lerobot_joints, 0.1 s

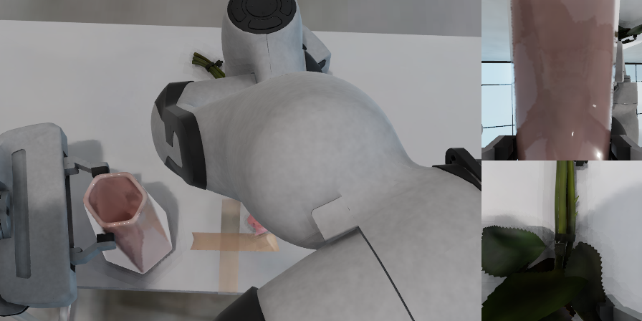R joints 40 43 -17 -111 19 150 13, 565 -22 27, 1 -3 -100, 67 -74 3, 44. L joints -10 23 26 -147 -88 79 34, 389 152 178, 18 -98 0, 98 18 1, 66. Camera 168 -8 911, 36 1 -93, 4 -100 0
{"right_j1.pos": 39.5, "right_j2.pos": 43.1, "right_j3.pos": -16.7, "right_j4.pos": -110.5, "right_j5.pos": 19.5, "right_j6.pos": 150.3, "right_j7.pos": 13.0, "right_grip.pos": 57, "left_j1.pos": -9.7, "left_j2.pos": 22.7, "left_j3.pos": 26.2, "left_j4.pos": -147.3, "left_j5.pos": -87.7, "left_j6.pos": 79.2, "left_j7.pos": 34.2, "left_grip.pos": 85}

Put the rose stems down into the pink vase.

{"right_j1.pos": 37.4, "right_j2.pos": 43.5, "right_j3.pos": -14.7, "right_j4.pos": -110.0, "right_j5.pos": 21.0, "right_j6.pos": 150.9, "right_j7.pos": 10.7, "right_grip.pos": 59, "left_j1.pos": -9.7, "left_j2.pos": 22.4, "left_j3.pos": 26.4, "left_j4.pos": -147.9, "left_j5.pos": -88.2, "left_j6.pos": 80.0, "left_j7.pos": 33.5, "left_grip.pos": 77}
